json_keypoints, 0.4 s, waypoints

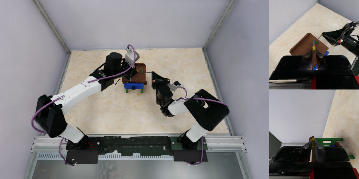R 379 -119 177, 100 -5 -1, -1 -1 -100, 10. L 365 -7 226, 59 -69 -42, -76 -64 0, 10. Camera -108 -19 862, 48 3 -88, 0 -100 -3
{"right": {"points": [259.3, -113.4, 178.3, 379.4, -118.9, 191.7, 378.9, -119.2, 161.4]}, "left": {"points": [294.3, 75.8, 276.4, 353.1, -17.1, 225.8, 376.2, 2.4, 226.0]}}

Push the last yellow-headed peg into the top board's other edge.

{"right": {"points": [255.0, -108.3, 177.4, 375.1, -110.9, 185.2, 374.8, -111.2, 165.2]}, "left": {"points": [294.3, 75.8, 276.3, 356.9, -13.8, 225.8, 372.2, -0.9, 225.9]}}
